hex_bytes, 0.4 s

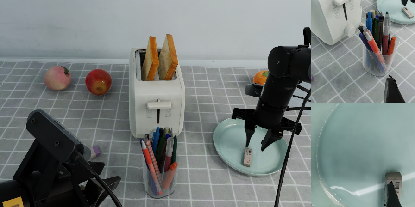R 255 484 400, -3 100 -9, 94 0 -33, 29. L -66 333 208, 54 56 63, 75 1 -66, 28. Camera 525, 2 67 74, 100 -3 0

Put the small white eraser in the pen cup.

7E88068C17CB7AC807B22800800800800800800B84
